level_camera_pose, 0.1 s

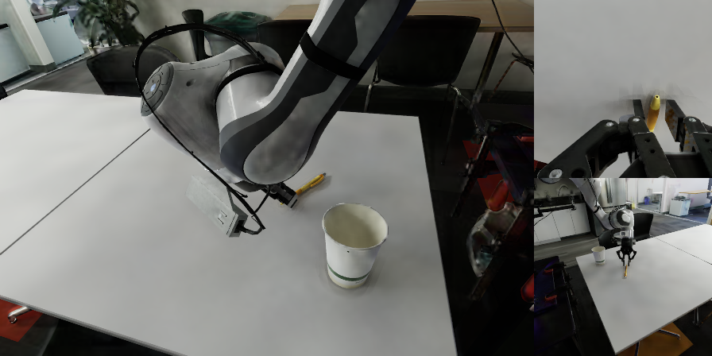R 10 410 463, 43 83 35, -64 1 77, 27. Camera 427, -4 61 79, 100 7 0
R503603366543583535436501577027

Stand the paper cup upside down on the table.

R503592364542585531435504576028
